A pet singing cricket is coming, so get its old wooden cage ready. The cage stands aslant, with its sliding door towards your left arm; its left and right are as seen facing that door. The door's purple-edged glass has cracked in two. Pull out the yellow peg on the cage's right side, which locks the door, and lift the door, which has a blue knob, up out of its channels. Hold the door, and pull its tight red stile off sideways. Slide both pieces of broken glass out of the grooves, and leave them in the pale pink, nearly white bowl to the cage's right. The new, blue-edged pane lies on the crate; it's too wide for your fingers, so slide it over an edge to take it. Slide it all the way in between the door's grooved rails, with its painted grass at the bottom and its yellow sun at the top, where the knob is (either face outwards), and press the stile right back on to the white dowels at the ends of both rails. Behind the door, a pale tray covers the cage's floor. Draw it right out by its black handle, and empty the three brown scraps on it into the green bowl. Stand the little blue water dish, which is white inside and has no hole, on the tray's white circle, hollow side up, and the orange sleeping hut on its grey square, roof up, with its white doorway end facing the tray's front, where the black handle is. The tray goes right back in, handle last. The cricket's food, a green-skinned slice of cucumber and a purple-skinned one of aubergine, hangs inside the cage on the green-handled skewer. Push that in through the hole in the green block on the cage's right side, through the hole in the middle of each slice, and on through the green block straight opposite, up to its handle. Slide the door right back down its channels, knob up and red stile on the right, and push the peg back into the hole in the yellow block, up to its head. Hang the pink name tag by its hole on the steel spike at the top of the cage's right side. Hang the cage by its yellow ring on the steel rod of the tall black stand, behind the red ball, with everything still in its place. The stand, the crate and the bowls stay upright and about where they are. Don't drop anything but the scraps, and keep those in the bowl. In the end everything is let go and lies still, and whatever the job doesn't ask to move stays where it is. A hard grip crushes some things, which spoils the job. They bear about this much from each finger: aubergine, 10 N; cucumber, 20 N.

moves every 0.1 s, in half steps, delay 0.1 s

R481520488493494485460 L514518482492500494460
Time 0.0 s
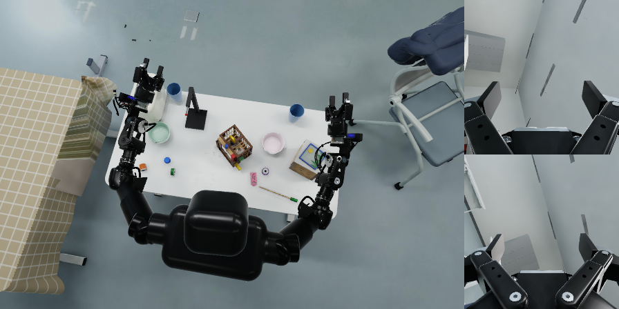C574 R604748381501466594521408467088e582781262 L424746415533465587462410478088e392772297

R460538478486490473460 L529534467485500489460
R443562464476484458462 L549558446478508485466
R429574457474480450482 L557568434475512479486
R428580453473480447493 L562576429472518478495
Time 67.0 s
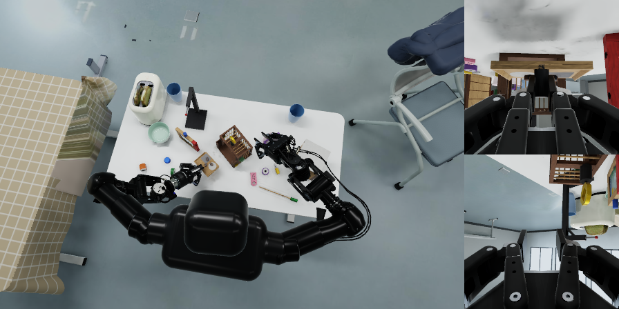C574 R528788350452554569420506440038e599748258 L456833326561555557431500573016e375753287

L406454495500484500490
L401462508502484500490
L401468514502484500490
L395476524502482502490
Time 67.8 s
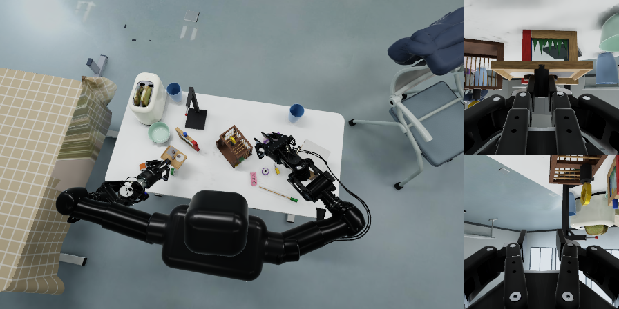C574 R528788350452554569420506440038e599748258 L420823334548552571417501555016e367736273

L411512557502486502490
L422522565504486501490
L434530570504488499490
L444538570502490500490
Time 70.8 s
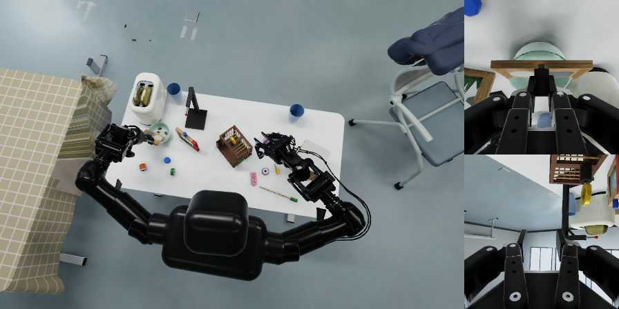C574 R528788350452554569420506440038e599748258 L398828366513593534409498542016e378736294

hold
hold
hold
hold
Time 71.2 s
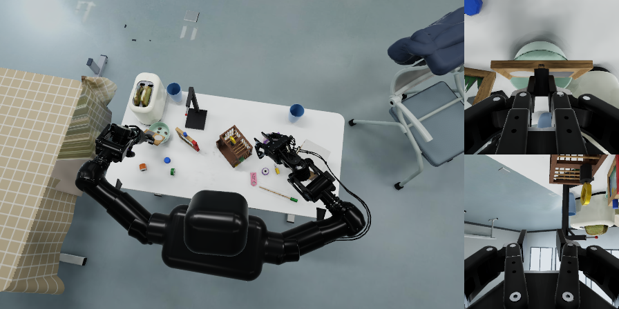C574 R528788350452554569420506440038e599748258 L398828365513593533409498542016e379736294

hold
hold
hold
L497498495517500492490
L495496487533500484490
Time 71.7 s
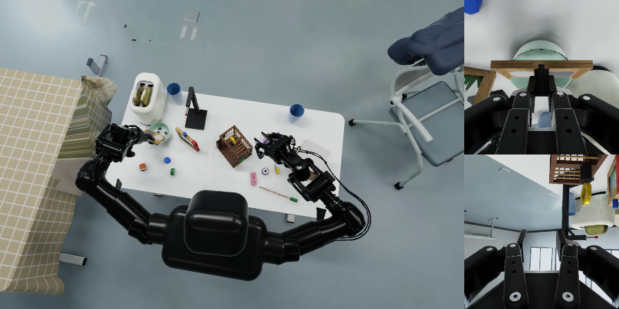C574 R528788350452554569420506440038e599748258 L399827366517589543410497543016e376736290

L507500459529502483490
L533500445523506484490
L563502436516512488490
L578510429510516491490
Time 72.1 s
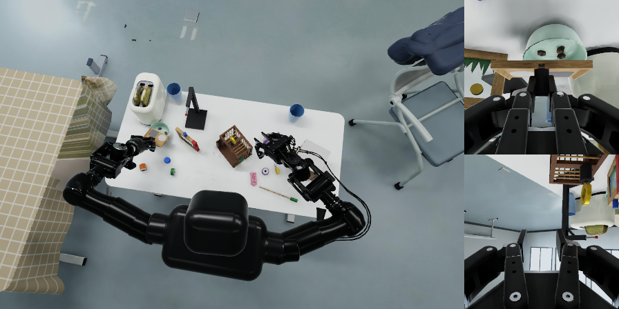C574 R528788350452554569420506440038e599748258 L405826358527579555411499546016e371735282

L588516429510516491490
L586520429508516492490
L586526427508516490490
L588528429508516490490
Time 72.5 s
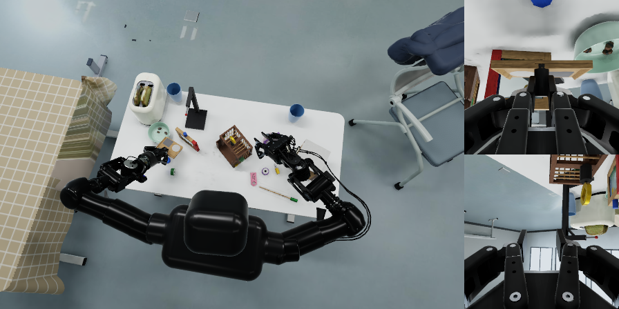C574 R528788350452554569420506440038e599748258 L426830343540571558418499558016e370738281

L587534425506516492490
L588534429508518492490
L588538429508516490490
L588542429506516490490
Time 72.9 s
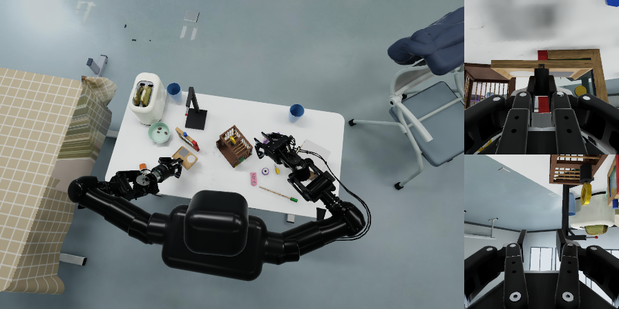C574 R528788350452554569420506440038e599748258 L443836330551563559425498567016e373748285

L584548429504516491490e521584512
L578548435506514492490e521590501
L549550454503508495490
L532546468499504496490
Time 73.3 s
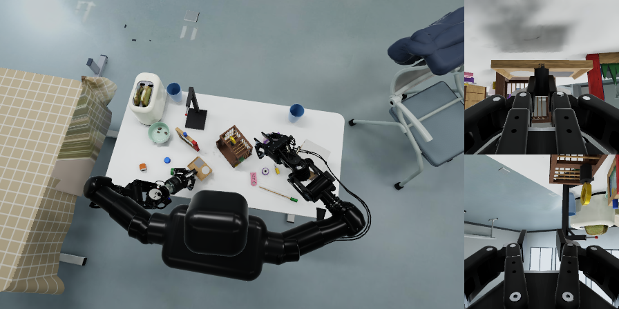C574 R528788350452554569420506440038e599748258 L457844320559558557431498573016e377761288

L512542489
L505542493
L499530496e499526480
L499518494e492520475
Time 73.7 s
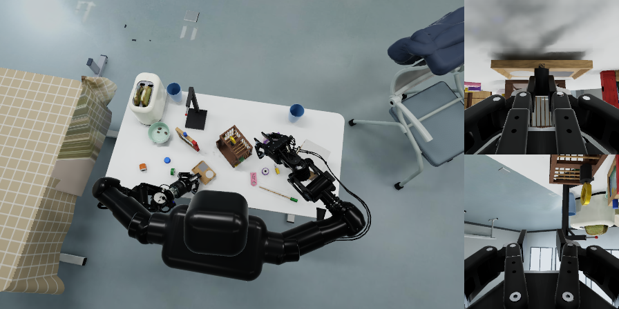C574 R528788350452554569420506440038e599748258 L458850319560557557432499573016e379767287

L495512497500500500522
L495508497500500502522
L500502498500500500517
hold
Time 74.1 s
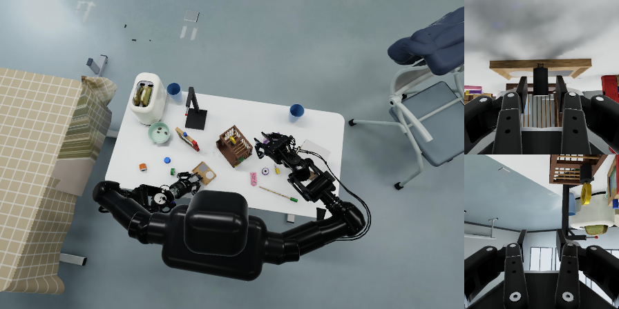C574 R528788350452554569420506440038e599748258 L458852319559557557432498573037e379769285

hold
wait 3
R509518486492508512500 L498476500
R518538471485516522500 L500452500
R531562454474526531500 L497440507503504503500
